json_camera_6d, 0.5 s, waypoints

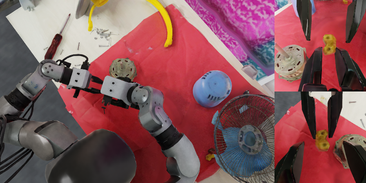R -75 -4 817, -63 -13 76, 32 -94 11, 51. L -101 -9 828, 87 31 38, -29 95 -11, 17. Camera 949, 0 -22 -98
{"right": {"position": [-0.075, -0.004, 0.817], "rotation": [-0.705, -0.310, -0.638, 0.319, -0.942, 0.105], "gripper": 0.051}, "left": {"position": [-0.101, -0.009, 0.828], "rotation": [0.395, 0.012, -0.918, -0.287, 0.951, -0.111], "gripper": 0.017}}

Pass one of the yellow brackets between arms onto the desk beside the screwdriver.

{"right": {"position": [-0.069, -0.002, 0.809], "rotation": [-0.710, -0.307, -0.634, 0.308, -0.945, 0.113], "gripper": 0.052}, "left": {"position": [-0.107, -0.011, 0.829], "rotation": [0.395, 0.013, -0.919, -0.287, 0.952, -0.110], "gripper": 0.000}}
